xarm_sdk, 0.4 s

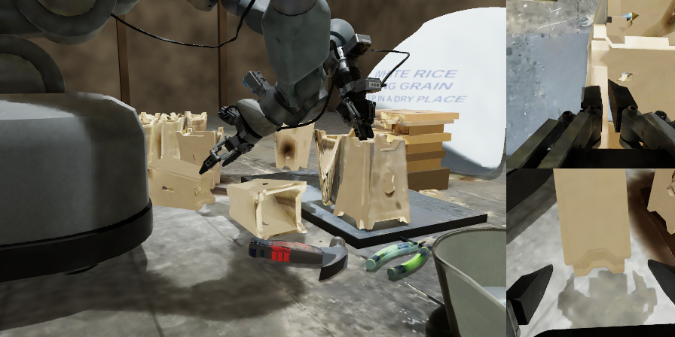R 225 83 93, -45 57 -68, 78 62 0, 97. L 513 -120 156, -7 -59 -81, -100 1 7, 9. Camera -80 -835 298, 40 89 -21, 91 -41 0
right.set_servo_cartesian([225.3, 83.1, 93.1, 179.8, -47.0, 128.6])
right.set_gripper_position(813)
left.set_servo_cartesian([512.8, -119.8, 155.8, 174.7, -36.0, -87.6])
left.set_gripper_position(75)

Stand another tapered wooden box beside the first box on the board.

right.set_servo_cartesian([225.3, 83.2, 93.3, 179.9, -47.0, 128.6])
right.set_gripper_position(816)
left.set_servo_cartesian([511.9, -122.4, 153.9, 174.7, -35.9, -87.5])
left.set_gripper_position(253)
